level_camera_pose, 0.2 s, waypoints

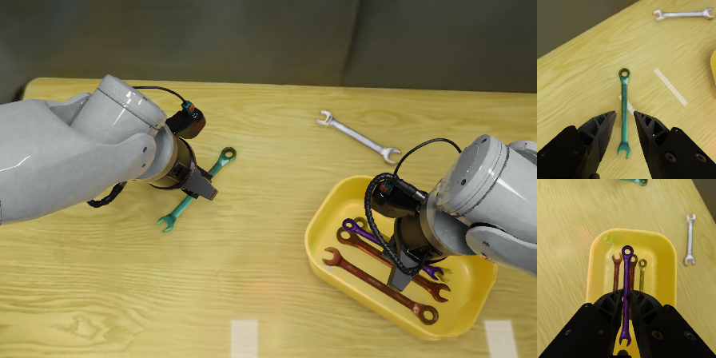R 165 700 252, -20 96 18, 52 -5 85, 9. L -112 753 381, 22 94 27, 79 -1 -62, 26. Camera 805, 0 89 45, 100 0 0
R541675313480596518552495585009 L472688345522594527579499438026

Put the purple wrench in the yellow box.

R543675311481596518555495584000 L472688345521594527579500438027
